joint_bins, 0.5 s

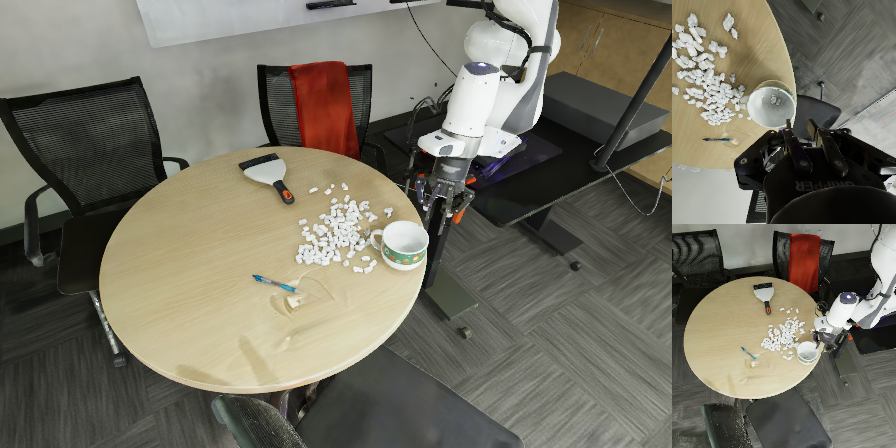R joints 38 12 -8 -142 4 168 -10, 470 272 164, 22 13 -97, -58 82 -2, 34. Camera 1023 710 776, -38 -61 -69, -86 52 1

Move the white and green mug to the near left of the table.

129 129 127 128 129 128 127 99
